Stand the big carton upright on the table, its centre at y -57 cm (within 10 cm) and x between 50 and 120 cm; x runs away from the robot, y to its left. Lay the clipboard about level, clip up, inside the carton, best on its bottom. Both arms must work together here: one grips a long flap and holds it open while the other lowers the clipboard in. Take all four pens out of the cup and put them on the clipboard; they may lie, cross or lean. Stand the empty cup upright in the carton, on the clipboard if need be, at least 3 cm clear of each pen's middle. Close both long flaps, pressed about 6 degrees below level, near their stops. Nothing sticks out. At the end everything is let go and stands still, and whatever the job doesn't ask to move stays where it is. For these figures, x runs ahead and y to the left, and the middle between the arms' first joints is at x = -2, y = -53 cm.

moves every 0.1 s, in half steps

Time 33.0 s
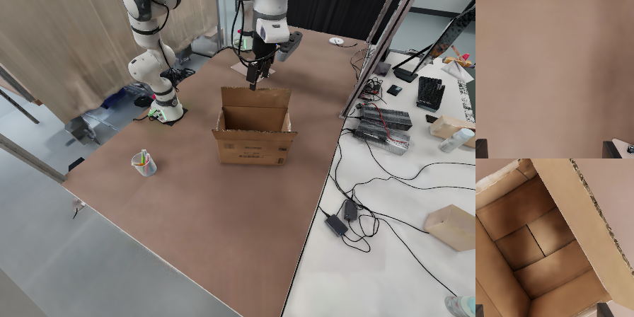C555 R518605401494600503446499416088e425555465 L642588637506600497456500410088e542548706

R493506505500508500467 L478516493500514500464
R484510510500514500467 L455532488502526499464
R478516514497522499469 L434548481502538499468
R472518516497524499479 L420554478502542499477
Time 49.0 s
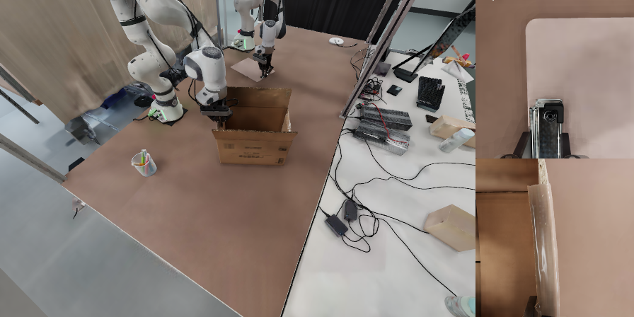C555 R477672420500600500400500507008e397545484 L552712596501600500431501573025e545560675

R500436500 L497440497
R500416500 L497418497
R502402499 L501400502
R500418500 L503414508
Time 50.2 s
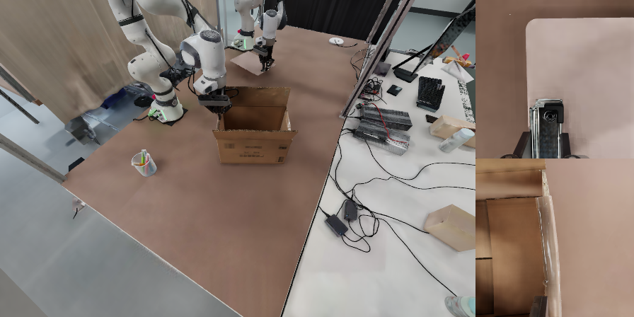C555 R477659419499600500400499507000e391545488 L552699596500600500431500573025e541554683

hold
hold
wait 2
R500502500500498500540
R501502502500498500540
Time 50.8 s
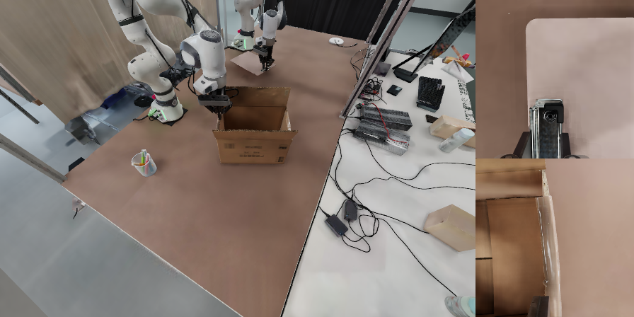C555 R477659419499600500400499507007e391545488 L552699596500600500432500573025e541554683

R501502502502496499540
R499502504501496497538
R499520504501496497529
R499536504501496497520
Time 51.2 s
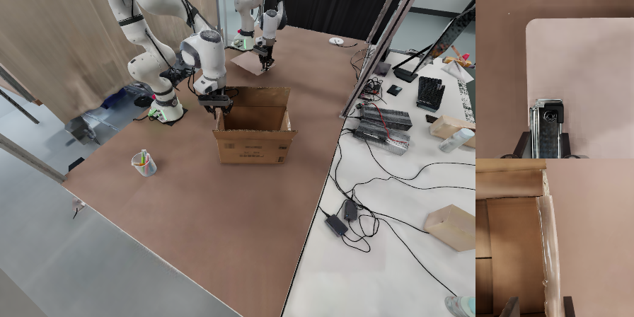C555 R477660419499600500400499506043e392545488 L552699596500600500432500573025e541554683

R501550504501496497511
R504556501
R506554498
R506542498
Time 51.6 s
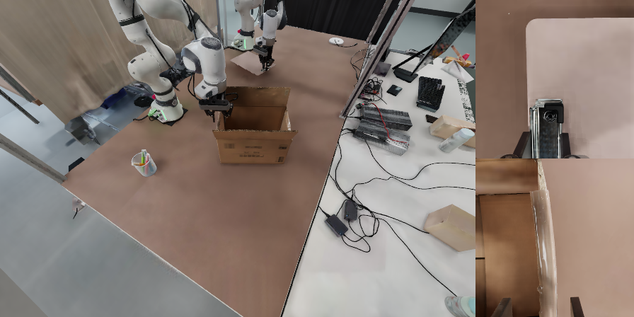C555 R477665420498600501400498505050e394545486 L552699596500600500432500573025e541554683

R506536498
R506530498
R506530498
R506530498
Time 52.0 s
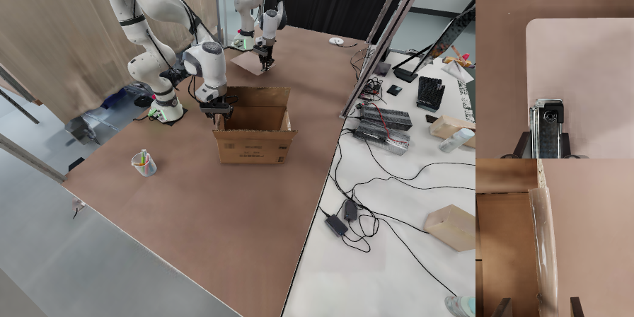C555 R477669420498600501400498505050e395545485 L552699596500600500432500573025e541554683

R506532498
R506530498
R504524499
R504518499
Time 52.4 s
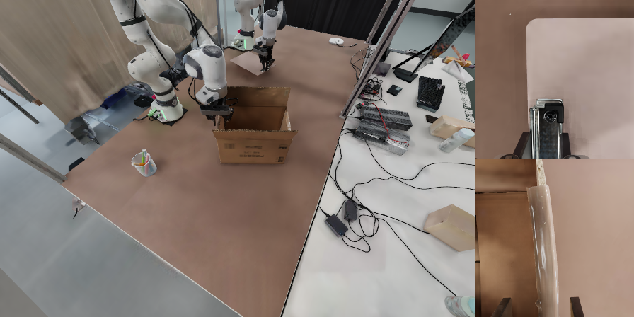C555 R477671420498600501400498505050e397545484 L552699596500600500431500573025e541554683

R504514499
R506510498
R504510499
R503510501
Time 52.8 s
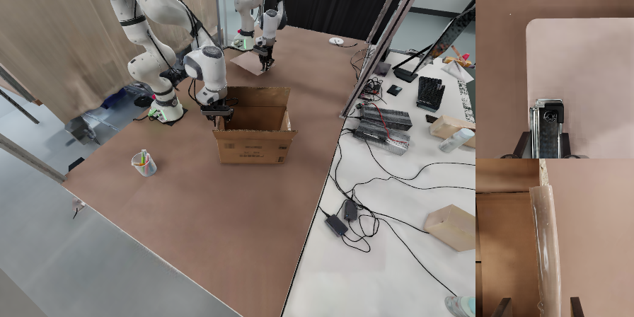C555 R477672420499600500400499504050e397545484 L552699596500600500431500573025e541554683

R502508499
R500504500
hold
hold
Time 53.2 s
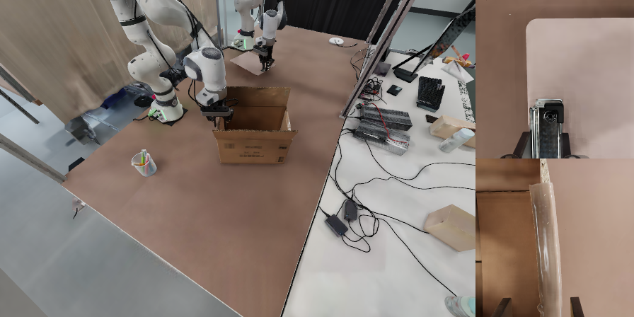C555 R477673420500600500400500504050e397545484 L552699596500600500431500573025e541554683

hold
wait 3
R500498500500500500460
R500498500500500500460
R500498500500500500460
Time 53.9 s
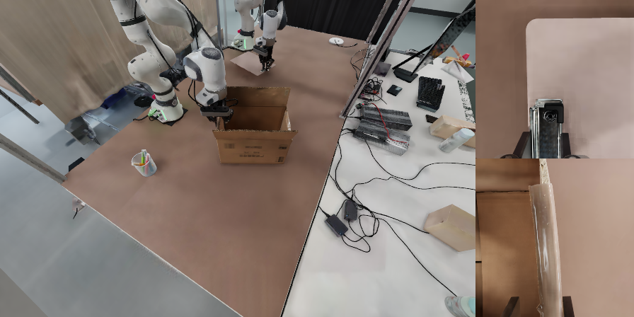C555 R477673420500600500400500504033e397545484 L552699596500600500431500573025e541554683

R500498500500500500462
R500498500500500500472
R500498500500500500482
R502498499500500500491
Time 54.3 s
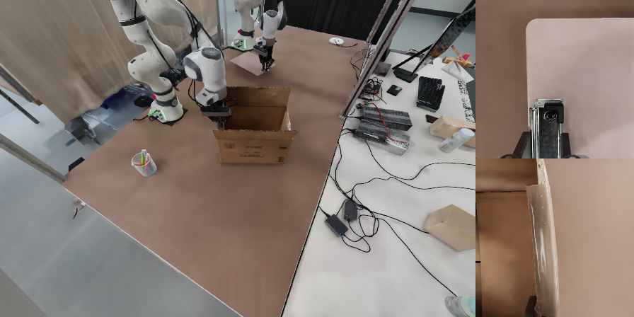C555 R477673420500600500400500504008e397545484 L552699596500600500431500573025e541554683

R502498499500500500492
R502498499500500500492
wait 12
R500488500
R500478500
R500456500
R498438501
R497422503
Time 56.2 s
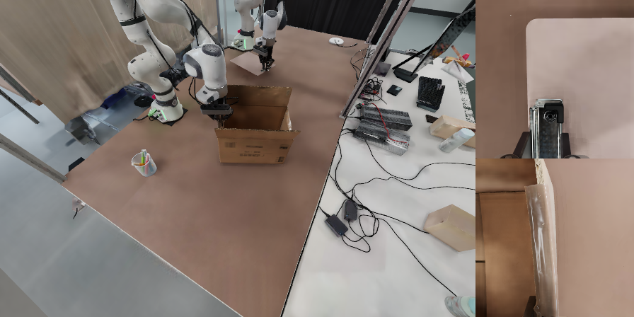C555 R478669419500600501400500504008e396545484 L552699596500600500431500573025e541554683

R495414504
R495432504
R497454503
R495476504
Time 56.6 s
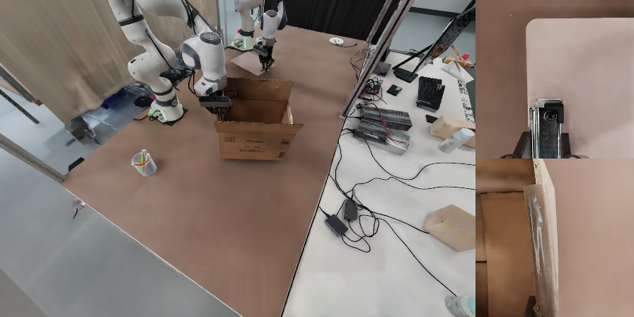C555 R478660419500600501400500504008e392545487 L552699596500600500431500573025e541554683

R495488504
R497492503
R496492501
R498492501
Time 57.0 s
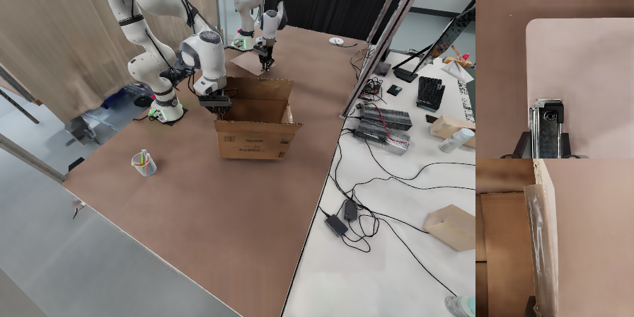C555 R478660419500600501400500504008e392545488 L552699596500600500431500573025e541554683

R498494501
hold
hold
hold
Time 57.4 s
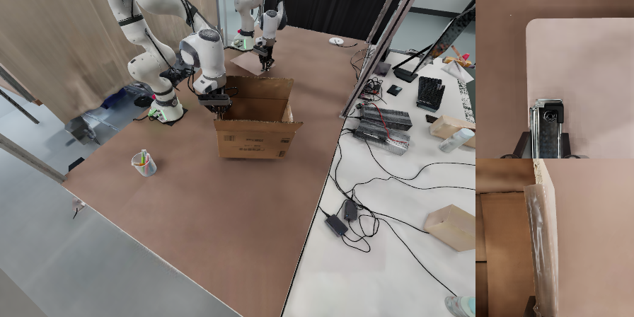C555 R478659420500600501400500504008e391545488 L552699596500600500431500573025e541554683

R498504501
R498504501
R498504501
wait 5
L504472501
L511442502500498500490
L520416503500488500490
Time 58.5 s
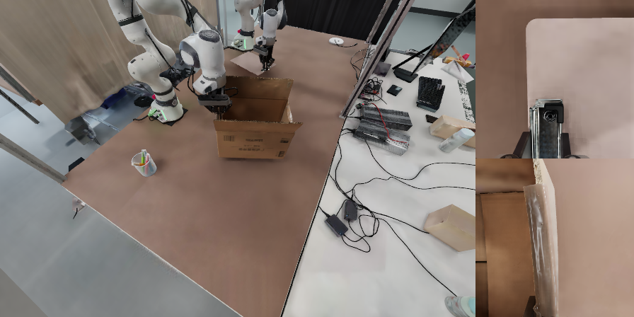C555 R477659420500600501400500504008e391545488 L553697595500600499431501572025e540554684

L529396509503480501490
L533388514504472501490
L533388516505466502490
R521500518500492500492 L531392516503464503490
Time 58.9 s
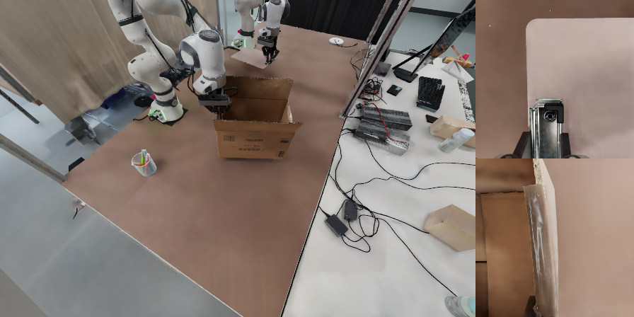C555 R477659420500600501400500504008e391545489 L559682595502600498422503562025e535550692

R543500538500484500492 L529396517504462505490
R562500556500476500491 L529398517504462505490
R575500567500470500492 L529400517506460504490
R582500569502468499491 L529400515504460505490
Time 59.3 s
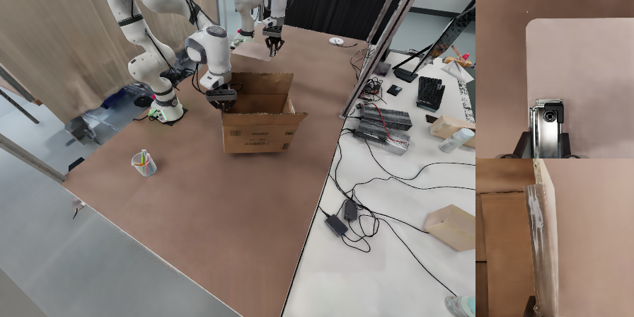C555 R483659428499600499400499494008e392545489 L564669596502600498411503546025e531547698

R585500565502466499492 L528400513504460505490
R586502563504466499491 L528400513505460507490
R588504562504466499491 L528400513505460507490
R590504561504466501491 L527400511503462508490
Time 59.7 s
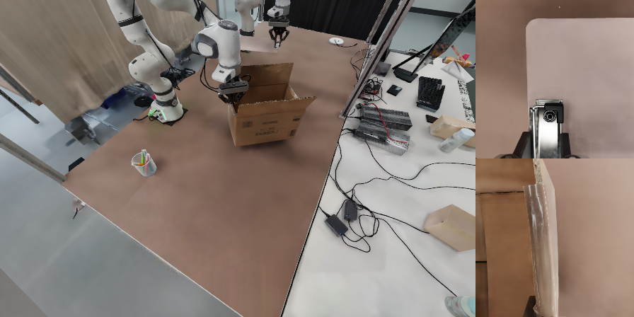C555 R493658438500600498402499479008e394545489 L570655597503600499404503527025e528546703

R590506561504466501491 L527400510503462508490
R590506563504466501492 L527400510503462508490
R589506564504466501491 L527400510503460508490
R589506566504466501491 L526402508503460508490
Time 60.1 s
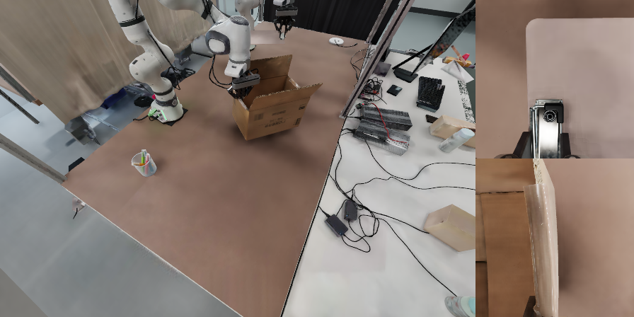C555 R502658446500600498406499466008e399545487 L575643597504600499401504511025e527545706

R589506566504466501492 L526402508503462508490
R589506566505466502492 L525402506503462508490
R589506566505466502492 L525402506503462508490
R589506564503466503492 L525402506501462508490
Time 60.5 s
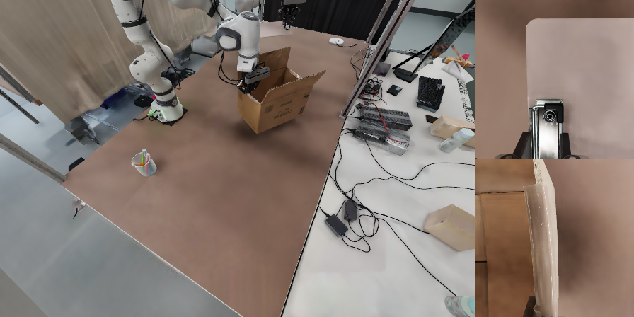C555 R515658457501600499413501450008e406546486 L581628598504600499401504488025e526545707

R587506565503466503491 L527402505501462508490
R584506564502466506491 L527402505501462508490
R582508562502466506492 L527402505503462508490
R582508562500466506492 L529402503503462508490
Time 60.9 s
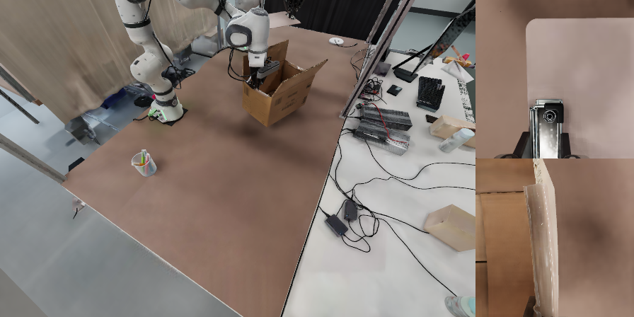C555 R525658468502600500422502438008e413547484 L586614599504600499405503469025e527545707

R582508562500466506491 L530404502503462508490
R582508562500466506492 L535408498503464508490
R582510564500466506492 L539410497503464508490
R584510564500464506492 L530438494503474508490
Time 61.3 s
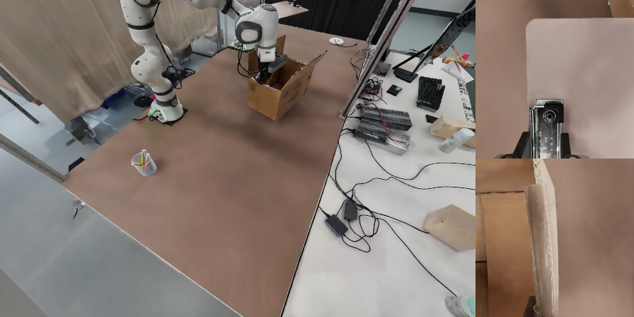C555 R536658477503600500432502427008e420550483 L591600601504600499413503451025e529546706

R584512564500464506492 L518464491503486508490
R584514564501464508491 L507486491503494509490
R584516564499466509491 L502498493505498507490
R574536552498470507491 L500498494505500507490
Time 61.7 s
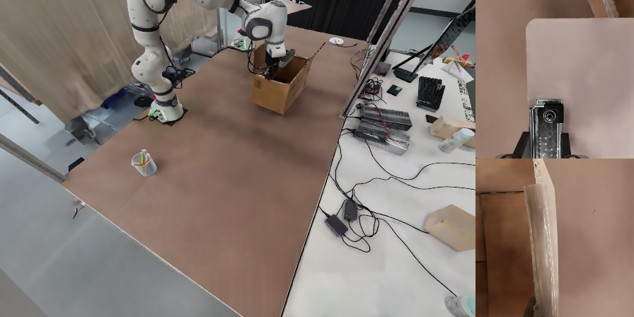C555 R546658487502600500444501417008e429554482 L593598600503600499415502447025e531546704

R562552542500476506491 L499498496505502507490
R544554527500482506492 L499496496
R530558513500488506491 L498496494
R523554505499492504492 L499498496
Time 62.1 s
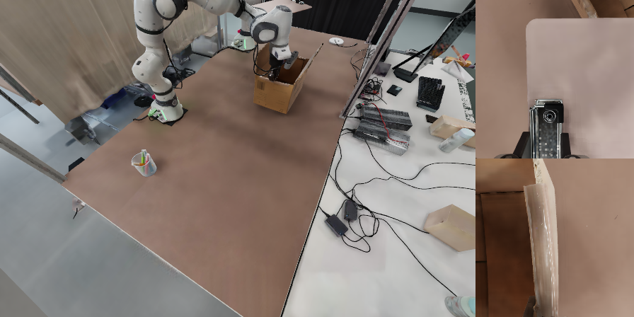C555 R550663491500600501450501414008e436557481 L593597600500600501415501447025e533547702

R518546502499494503491
R515542501499494503492
R513538502498494501491
R513536502 L497500503
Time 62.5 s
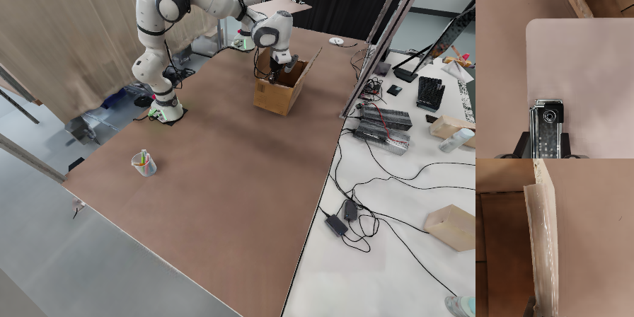C555 R551667491500600501450501413008e438559480 L593597599500600501415501447025e534547701

R511536502 L497500503
R509538501 L497500503
R507540502 L497500503
R504536501
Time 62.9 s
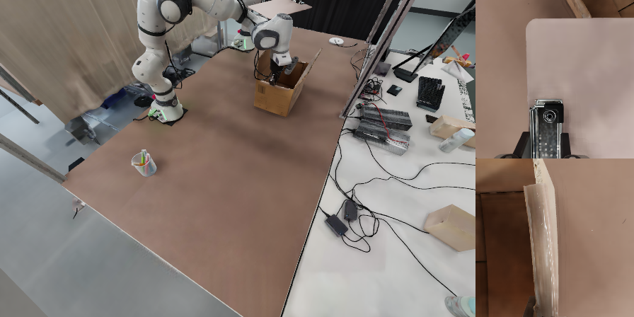C555 R552670491501600501450502413008e439560480 L593597599500600501415501448025e534547701

R504530501 L497500503
R503526501 L497500503
R502526499497496503492
R502526499497496503492
R502526499497496503492
R503526501
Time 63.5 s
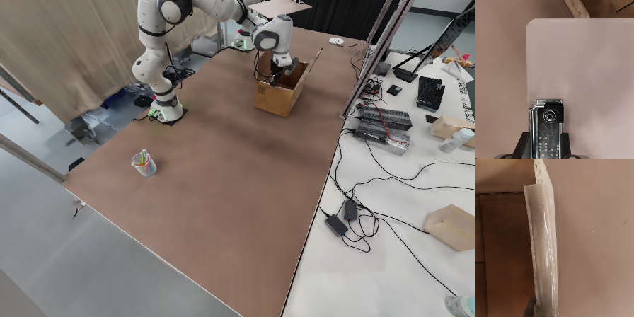C555 R552671491500600501451501413008e440560480 L592597599500600501415500448025e534547701

R501522502
R502516506 L499504503
R502508506 L499504503
R501504504
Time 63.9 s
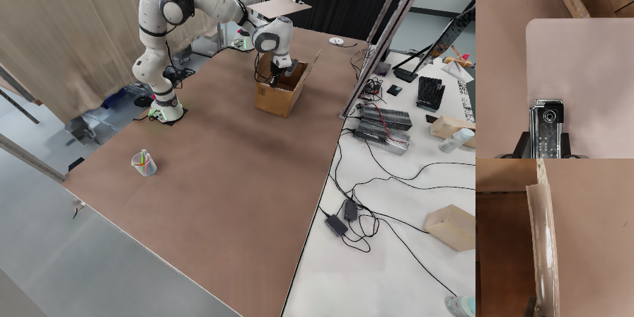C555 R552673491500600500452500412008e441561480 L592597600500600501415500448025e533547702

R501504502
hold
hold
hold
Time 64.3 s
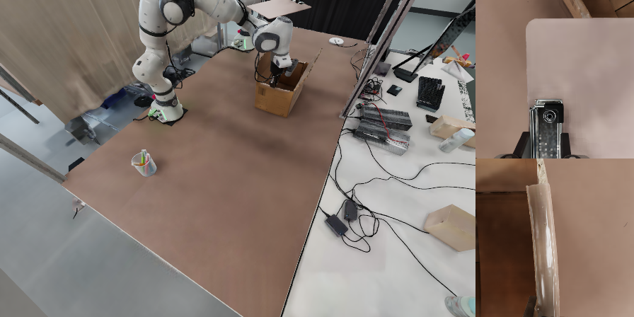C555 R553673491500600500452500412008e441561480 L592597600500600501415500448025e533547702

R499504503501500502540 L508504497499496498490
R499504503501500502540 L512508498499490496490
R498474501501500502540 L518512498498486494490
R499442496500502500531 L522514496499484492490
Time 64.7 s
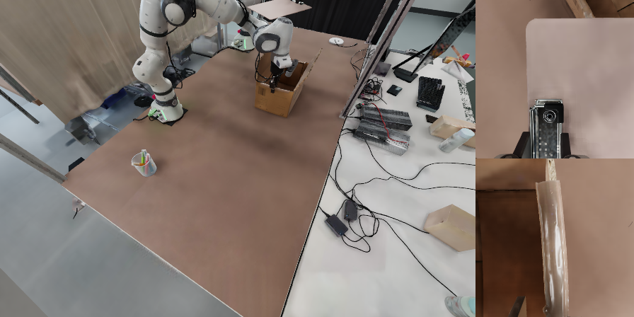C555 R553673493500600500453500412032e442562481 L593598601500600502416501446025e533547702

R493410492500496500522 L524514496499482492490
R485392495501492502513 L526514495499482490490
R472384499501478502500 L528514496500482489490
R462384507501466502500 L530514496500482489490
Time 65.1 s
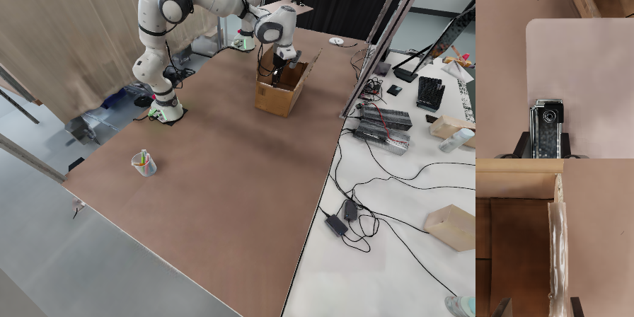C555 R555662492500600499459499409050e439560482 L595600601501600502420502440025e533547702

R455390510501456502500 L530514496500482487490
R451396511501452504500 L532514495500480487490
R451404511501450504500 L532514495500480487490
R451412511503448503500 L532514495500482489490
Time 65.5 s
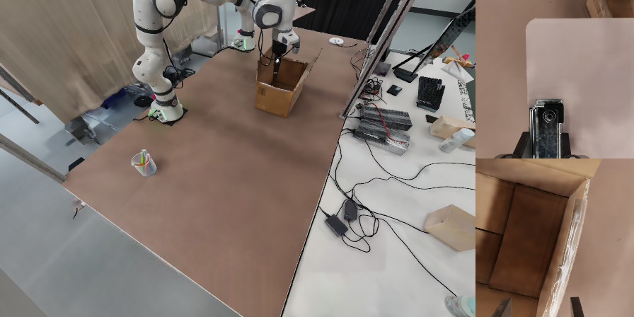C555 R552648495501600498483498401050e434556483 L597602601503600503425504434025e533547702

R452420513503448503500 L531514493500482489490
R450428516503448503500 L533514492500482487490
R450436520501448502500 L535516490500482487490
R451440524501448502500 L535516490500482487490
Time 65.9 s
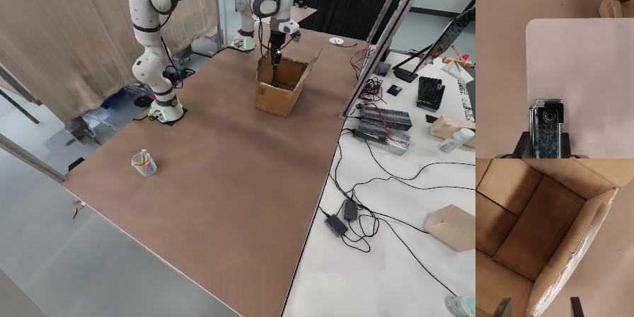C555 R549639498501600498511498401050e430554484 L600604602506600504430507429025e533547702

R450446526501448502500 L535516490500482489490
R448450527501448504500 L534516488500482489490
R447454525501448504500 L536516487500482489490
R448458527501448502500 L535518485500482489490
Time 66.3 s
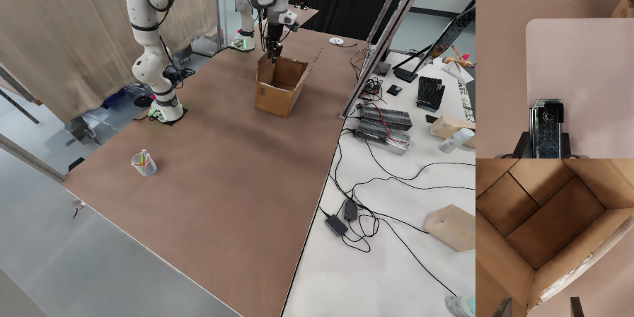C555 R546634504501600498538498408050e427552486 L602605603508600505436509424025e534547702

R448460527501448502500 L535518485498482488490
R446464528501448502500 L535518485498482488490
R444466528501448502500 L535518485500482487490
R444468528501448502500 L536516487500482489490
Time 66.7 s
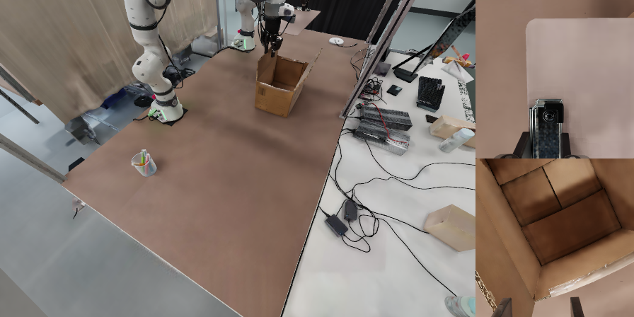C555 R543629509501600499562498422050e424551488 L605607603510599506442511419025e534547701

R445472526501452502500 L535516485500482489490
R446474521499458503500 L533514484499484490490
R448478516499464503500 L530512483499486490490
R456484507498476501500 L526508484499490490490
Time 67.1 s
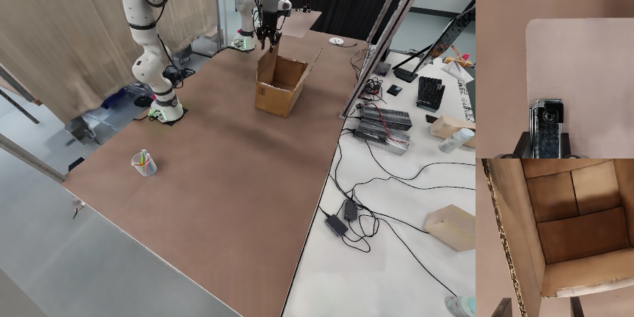C555 R540626514501600499577498436050e422550489 L607609603511599507447512416025e535547701

R460486506500482500500 L526508484499492492490
R459488504501484502500 L524508485499492492490
R460488506501482502500 L526508482499492492490
R458486508499480503500 L526508482499492490490
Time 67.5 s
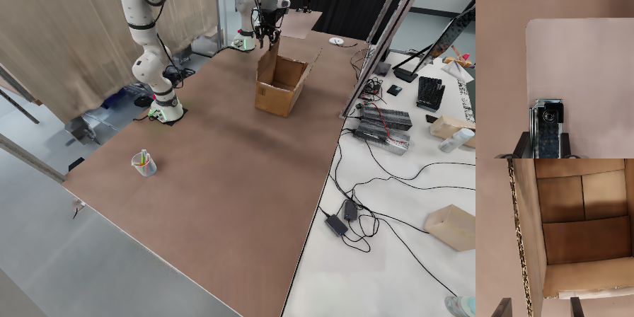C555 R539625516502600499584498446050e420550489 L608610604512599508449513415025e536547701

R458486508498480501500 L526508482499492490490
R462488505498486501500 L524506483499492492490
R464490500498494501500 L522506484499494492490
R467492497 L519504483497496492490
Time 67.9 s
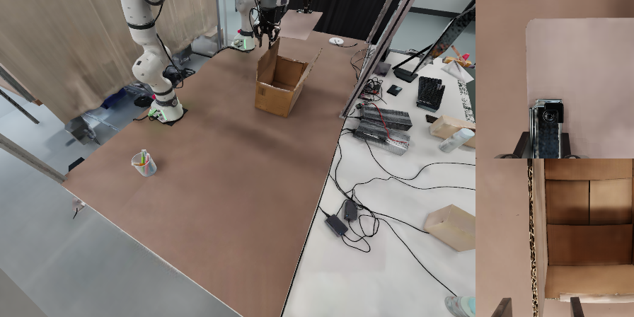C555 R538624517502600499588498452050e419549490 L608610604513599508451514414025e536547700

R468494494 L519504483497496492490
R468496494 L519502483497496492490
R468496492 L518502485498496494490
R472494493 L514502486500498494490
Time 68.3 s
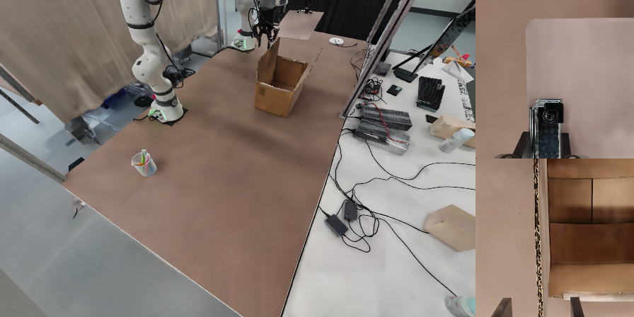C555 R536624518501600499588498452050e418549490 L610611603515599508453514413025e536547700

R478494493 L511502488
R489496493 L505500490
R496500495 L499498492
L498496494
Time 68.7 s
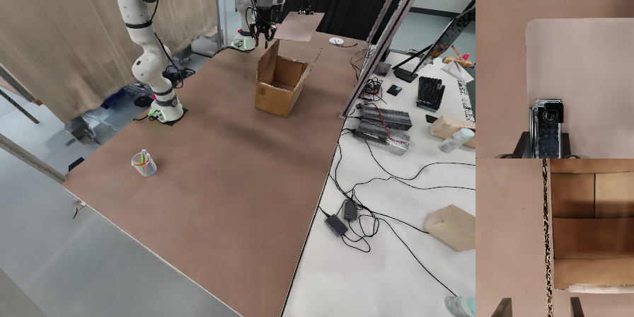C555 R533623517501600498587498452050e415548491 L611611602516598508453515413025e537548699

R506502500 L501494496
R507502502 L502494499
R508500504 L503496501
R508500506
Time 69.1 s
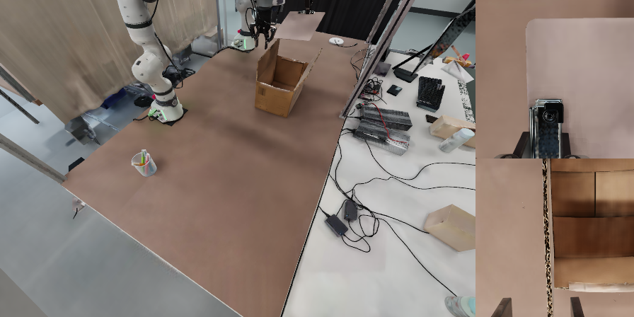C555 R533623516501600498587498452050e415548491 L611611601517598508453515413025e537548699

R508500506
R508500504
R508500504
R508500504
R508500504
R507500502
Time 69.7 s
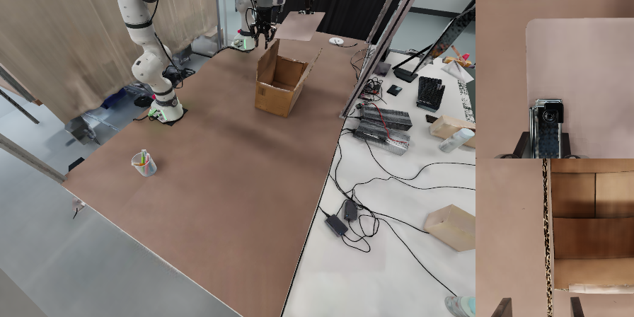C555 R533623517501600498588498452050e415548491 L611611601517598508453515413025e537548699

R505498502
R504498501
hold
hold
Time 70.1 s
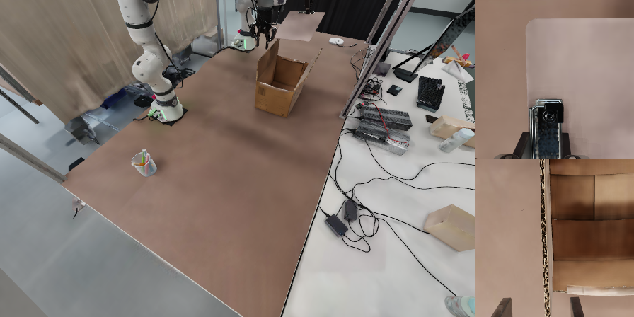C555 R534623517501600499588498452050e416548491 L611611602516598508453515413025e537548699

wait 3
R499526498
R499550496501500502500
R500572494
R497582492
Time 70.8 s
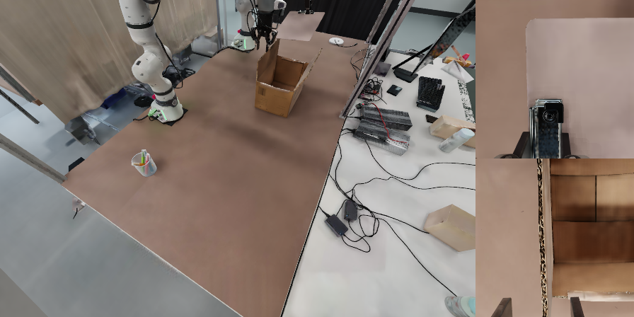C555 R534629517501600500588499452050e417548490 L611611602516598508453515413025e537548699

R495566491
R494556489
R493544487
R493540486
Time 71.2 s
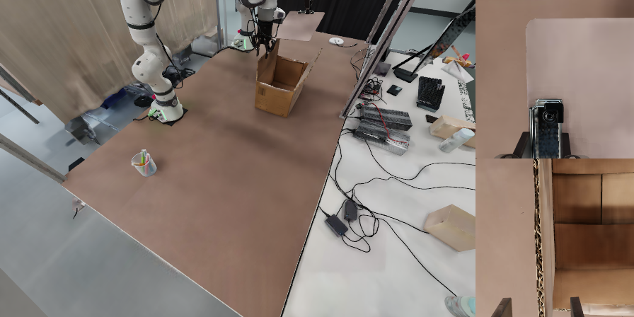C555 R535636517500600501588501452050e419549490 L611611602516598508453515413025e537548699

R493532486
R493530486
R495526485
R495526485
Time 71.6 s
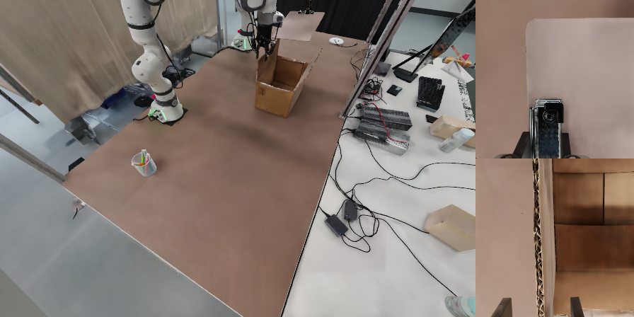C555 R534640518500600501588501452050e419549489 L611611602516598508453515413025e537548699

R495528485
R494528483
R496528482
R496522482
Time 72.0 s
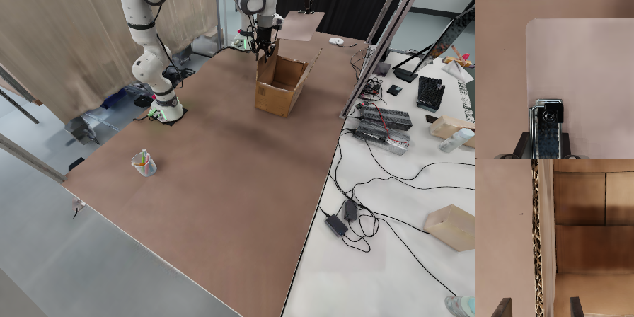C555 R534643518500600501588501452050e420549489 L611611602516598508453515413025e537548699

R496516482
R496512482
R496508482
R495506485
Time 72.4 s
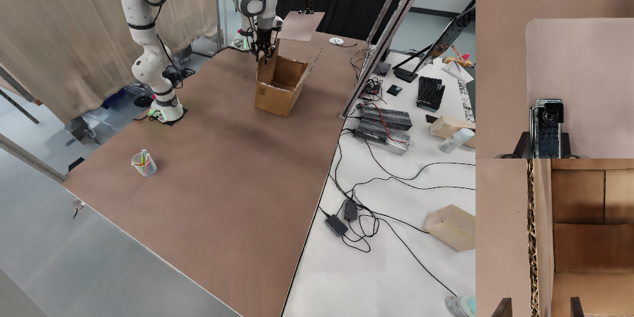C555 R535645517500600500588500452050e420550489 L611611602516598508453515413025e537548699

R494502489
R494498494
R495496498
R496494499
